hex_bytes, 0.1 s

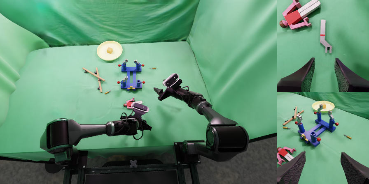R 133 735 417, -57 52 63, 74 0 67, 70. L 3 824 236, 8 95 30, 94 3 -35, 40. Camera 883, 1 89 46, 100 -1 0

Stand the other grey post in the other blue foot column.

8008008008008008004C68068017FD800800800970
